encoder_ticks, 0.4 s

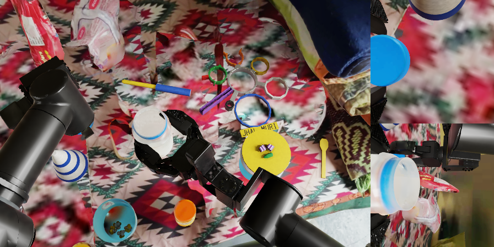R joints 4 -22 37 -107 -12 6 -6, 445 30 125, 81 56 -18, 57 -82 1, 74. L joints -58 16 -65 -50 161 -54 67, 546 214 5, -1 1 -100, 91 42 0, 77. Camera 158 6 865, 34 -8 -94, -23 -97 0
2092,1798,2469,828,1910,2118,1981,74,1388,2229,1307,1477,3885,1431,2815,77

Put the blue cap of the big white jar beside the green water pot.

2089,1799,2469,846,1901,2098,1992,33,1388,2229,1307,1477,3885,1431,2815,36
